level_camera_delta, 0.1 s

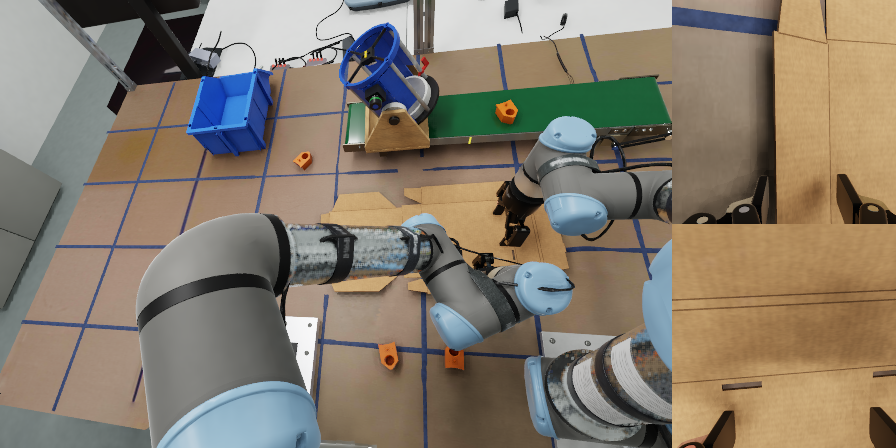R 228 846 346, -18 97 -13, -5 -14 -99, 88. L 144 837 206, -16 95 26, 4 -26 96, 50. Camera 859, -20 89 42, 98 22 0

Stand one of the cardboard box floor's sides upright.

R500503500500500500500 L499502500500500500499
